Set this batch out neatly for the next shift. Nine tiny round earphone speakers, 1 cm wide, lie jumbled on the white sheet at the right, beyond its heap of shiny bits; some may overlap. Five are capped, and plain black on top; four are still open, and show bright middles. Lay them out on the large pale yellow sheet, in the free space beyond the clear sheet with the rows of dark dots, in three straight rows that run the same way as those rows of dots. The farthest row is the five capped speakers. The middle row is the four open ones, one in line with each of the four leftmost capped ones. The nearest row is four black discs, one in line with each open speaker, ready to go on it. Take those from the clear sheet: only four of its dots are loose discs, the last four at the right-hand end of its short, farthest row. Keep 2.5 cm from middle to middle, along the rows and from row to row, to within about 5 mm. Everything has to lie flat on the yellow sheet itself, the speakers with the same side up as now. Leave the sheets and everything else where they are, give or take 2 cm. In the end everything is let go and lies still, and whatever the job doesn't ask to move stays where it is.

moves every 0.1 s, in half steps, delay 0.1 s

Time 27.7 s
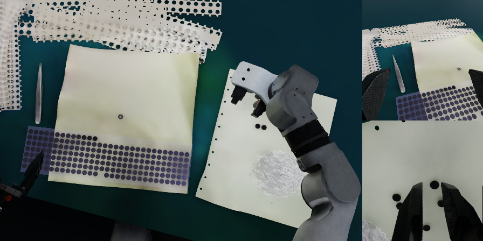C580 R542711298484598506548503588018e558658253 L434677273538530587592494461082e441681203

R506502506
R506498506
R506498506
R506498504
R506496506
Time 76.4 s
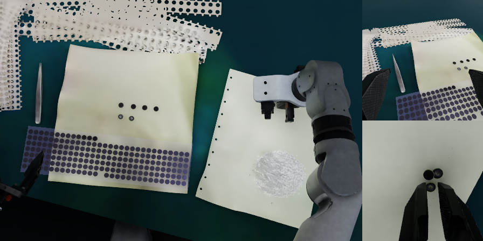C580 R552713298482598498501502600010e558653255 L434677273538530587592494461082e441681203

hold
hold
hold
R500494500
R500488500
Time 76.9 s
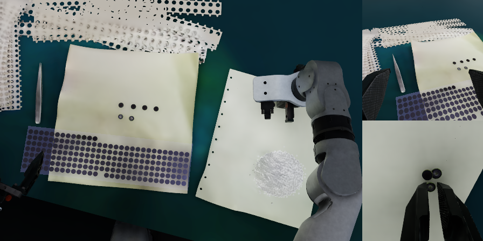C580 R552713299482598499500501600009e558653255 L434677273538530587592494461082e441681203

R500480498
R502472496
R500478498
R496486500
R496492500
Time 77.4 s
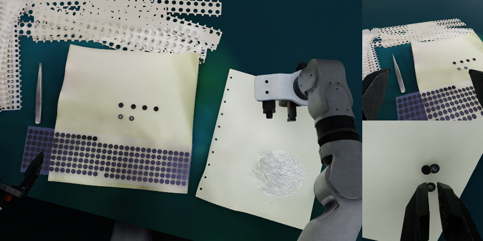C580 R553710299483599500500500600009e560652254 L434677273538530587592494461082e441681203

R496492500
R496492500
R496492498
R498494500
R498496500
hold
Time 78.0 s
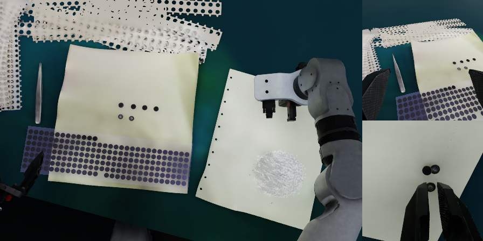C580 R553710299483598499500501600009e560651254 L434677273538530587592494461082e441681203

hold
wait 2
R486490499500504500508
R470482496500506502500
R431480492500512504500
R399484490500518506500
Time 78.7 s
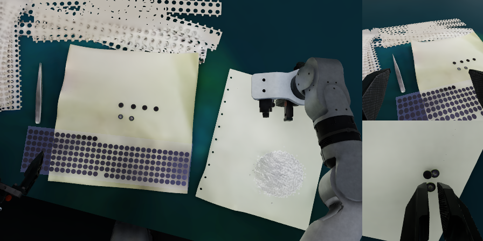C580 R549708298482598499503501600010e561651254 L434677273538530587592494461082e441681203

R369490486503524510500
R353494483503528510500
R338496480503530512500
R339496482503534510500
R345500483505536510500
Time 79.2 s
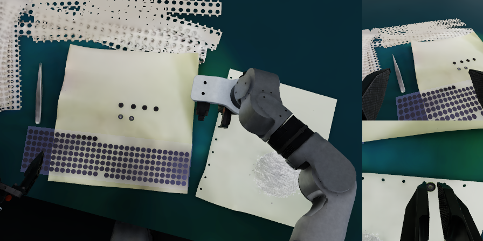C580 R518707294474597504520501598010e553654257 L434677273538530587592494461082e441681203

R351502487505536510500
R375508491502534508500
R393514494502530504500
R428518502504522502500
R454522507506518500500
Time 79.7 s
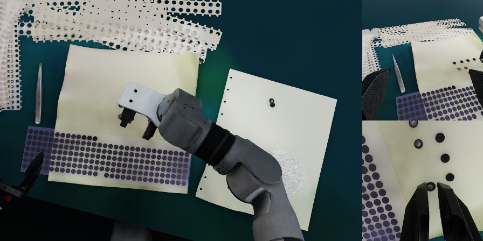C580 R485708289468594509540504591010e529660258 L434677273538530587592494461082e441681203

R481522509506510500500
R490522505
R500516504
R498508502
R496502500
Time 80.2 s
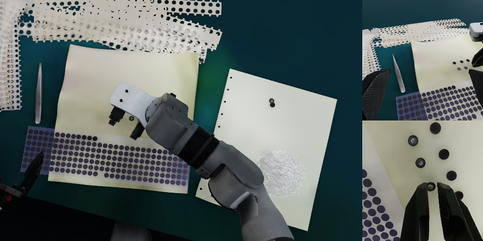C580 R482712290469594513547503588010e523661255 L434677273538530587592494461082e441681203

R496502500
R494502498
R496502500
R496502498
hold
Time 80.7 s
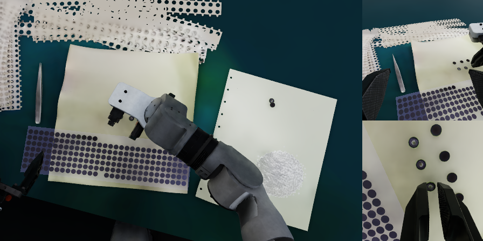C580 R481712291469594514546502589010e523662255 L434677273538530587592494461082e441681203

hold
hold
hold
R498500500500500500514
R500500500500500500509
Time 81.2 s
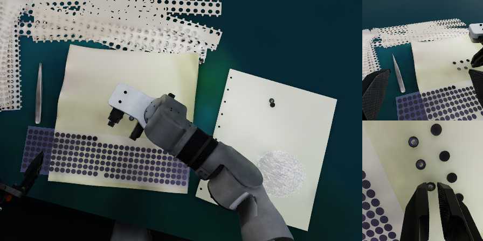C580 R481713291469594514546502589012e523662255 L434677273538530587592494461082e441681203

hold
hold
hold
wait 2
R500492500
R500486500
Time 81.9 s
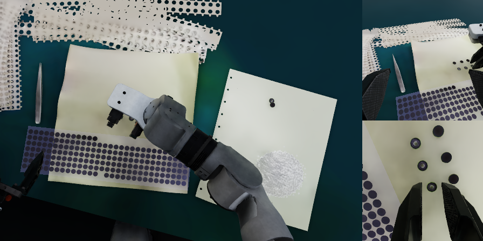C580 R481713290469594514545502589019e523662255 L434677273538530587592494461082e441681203

R516478503498506498500
R530472504498512498500
R560474506496524498500
R585478507494534498500
R615482509490546499500
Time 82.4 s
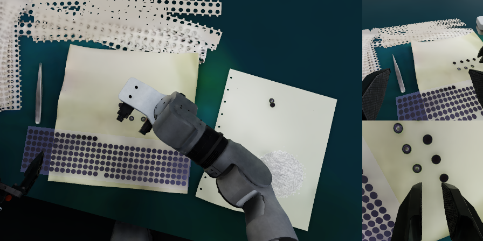C580 R490709292474595516554501584019e528662256 L434677273538530587592494461082e441681203

R629482510490552499500
R632486498484556503500
R620486497484554507500
R628492504486556503500
R631494510488556503500
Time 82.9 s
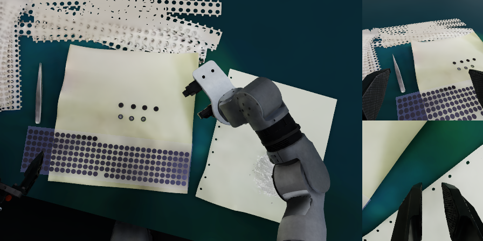C580 R523707296488597519584500554019e549659257 L434677273538530587592494461082e441681203

R619500511490552503500
R609504512492548502500
R581514511496536500500
R563516510498526498500
R531516508500514500500e506484502
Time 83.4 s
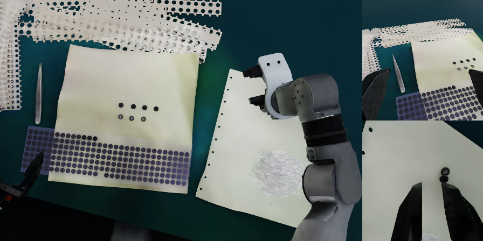C580 R547709297494599515597502522019e558655254 L434677273538530587592494461082e441681203

R518514507502508500500
R502510502
R496502502
hold
hold
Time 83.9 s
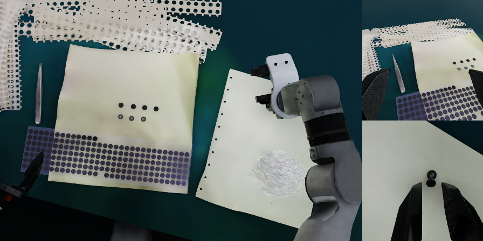C580 R550711298497599516598500519019e559654254 L434677273538530587592494461082e441681203

hold
hold
hold
hold
hold
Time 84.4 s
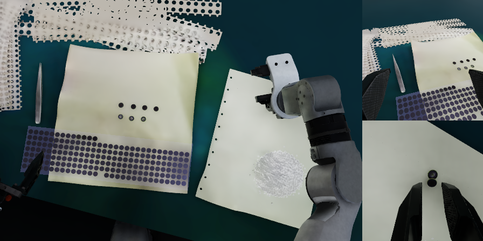C580 R550711298496599516598501518019e559654254 L434677273538530587592494461082e441681203

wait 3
R502506502
R502512502
R504514500
R504514500
R502510500
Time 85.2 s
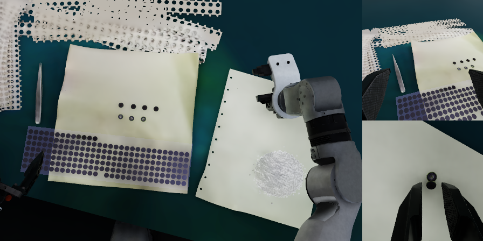C580 R550712298494598517599503517019e559654254 L434677273538530587592494461082e441681203

R502508500
R502506498
hold
R500502500498498496487
R500502500498498496487e498492504
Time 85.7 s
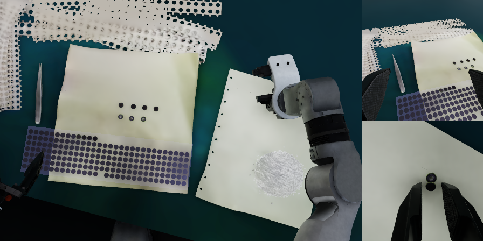C580 R551713298495598517599503517015e559654254 L434677273538530587592494461082e441681203

R500504498498498498495
R500504498
hold
hold
R500496498
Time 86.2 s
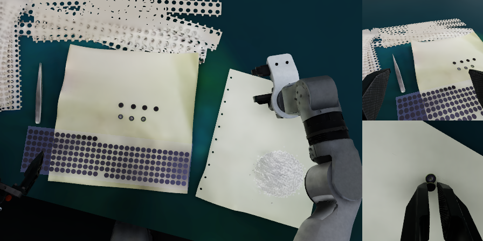C580 R551713299496599516598502518009e558653255 L434677273538530587592494461082e441681203

R500490498
R500480498
R500472500
R498474502
R494482506
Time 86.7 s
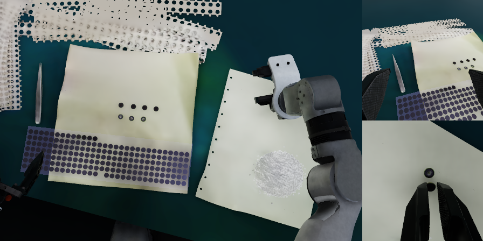C580 R551711297497599515598501518009e559653255 L434677273538530587592494461082e441681203

R494488506
R496490506
R496490506
R496490506
R496492506
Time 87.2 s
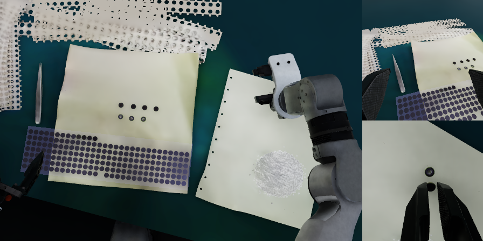C580 R551710298496599515598501518009e559652255 L434677273538530587592494461082e441681203

R500494504
R500498500
hold
hold
hold
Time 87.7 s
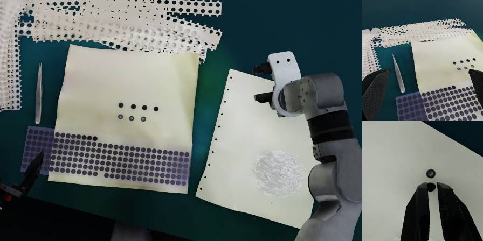C580 R550709298496599516598501518009e559652255 L434677273538530587592494461082e441681203

R484490499502492500500
R468480498502484502500
R430480496504468506500
R403484494506454506500
R370488496510440507500
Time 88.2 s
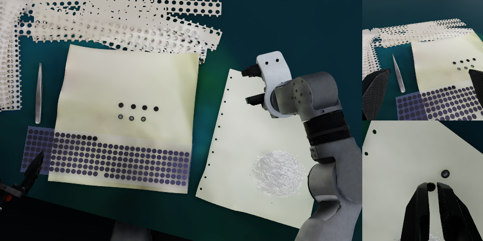C580 R543707298493598517595502530009e558652255 L434677273538530587592494461082e441681203

R355494493512432507500
R351502493512430507500
R356506497514430507500
R370514498512436505500
R386518499512442503500
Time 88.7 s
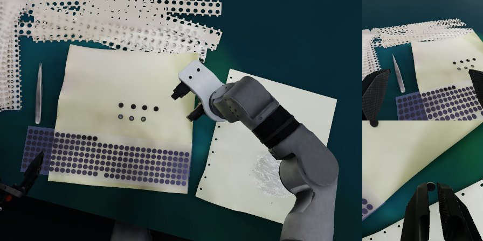C580 R509706296475596516567505574009e547652260 L434677273538530587592494461082e441681203

R420526501510458501500
R446530505510470501500
R476528507508484500500
R488522507506492500500
R498512506
